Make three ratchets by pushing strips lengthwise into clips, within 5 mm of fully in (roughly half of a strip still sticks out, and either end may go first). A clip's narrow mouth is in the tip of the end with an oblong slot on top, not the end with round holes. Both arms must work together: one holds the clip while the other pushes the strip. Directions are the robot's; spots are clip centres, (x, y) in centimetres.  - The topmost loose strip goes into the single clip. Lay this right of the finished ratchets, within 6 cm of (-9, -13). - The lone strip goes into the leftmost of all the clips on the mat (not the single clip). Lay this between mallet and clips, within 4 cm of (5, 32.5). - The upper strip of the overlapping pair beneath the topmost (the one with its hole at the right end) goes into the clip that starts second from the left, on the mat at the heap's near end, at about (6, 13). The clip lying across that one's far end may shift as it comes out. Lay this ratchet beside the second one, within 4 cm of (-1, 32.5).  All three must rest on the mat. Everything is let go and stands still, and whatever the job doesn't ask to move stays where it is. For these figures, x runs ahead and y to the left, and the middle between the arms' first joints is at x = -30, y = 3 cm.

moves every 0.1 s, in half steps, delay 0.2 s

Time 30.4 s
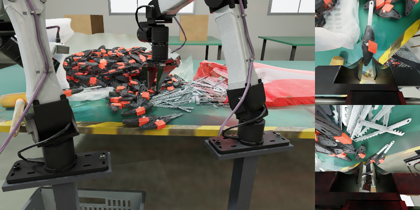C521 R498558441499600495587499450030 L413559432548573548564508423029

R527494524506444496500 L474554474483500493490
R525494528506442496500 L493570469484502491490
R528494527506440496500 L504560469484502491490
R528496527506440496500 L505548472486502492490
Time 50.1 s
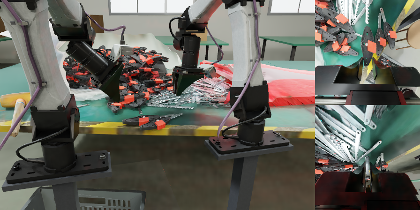C521 R519566447492599492546496411012 L469560421563571532546499411029

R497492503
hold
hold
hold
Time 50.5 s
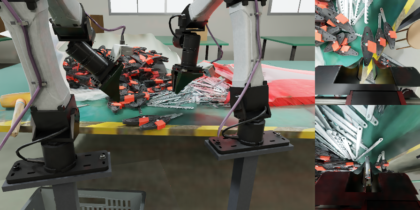C521 R518564447490599493546499411012 L469560421563571532546499411029

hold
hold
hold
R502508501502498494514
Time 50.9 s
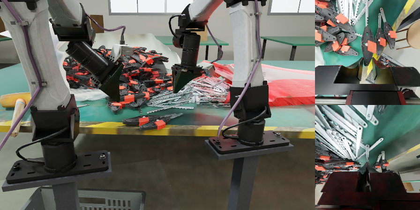C521 R518564447490599493546499411000 L469560421563571532546499411029

R503516503505498489508
R505524504507500483514
R511528505509502480506
R517534505507502477506
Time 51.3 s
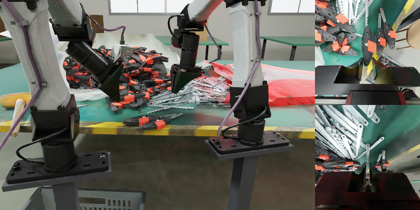C521 R517564447490599494547499412010 L469560421563571532546499411029

R522534505507502477500
R521534507509502478507
R523536507507502477507
R521532507507502479500
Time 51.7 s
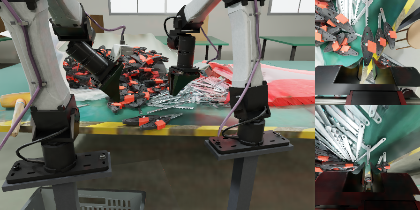C521 R516566447496600498547500412016 L469560421563571532546499411029

R520526509505502483500
R522524505503502484500
R521522502502502486500
R520522500499502487500
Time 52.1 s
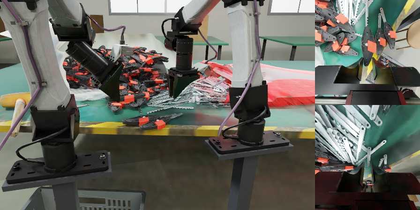C521 R516568448500600501547501412021 L469560421563571532546499411029

R520522500498502488500
R517518501498502490500
R513516501499500493500
R509514499
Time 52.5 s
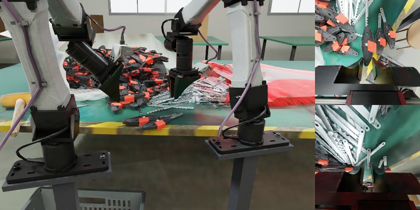C521 R518569448503600502547500412021 L469560421563571532546499411029

R504508500
R503504499
hold
hold
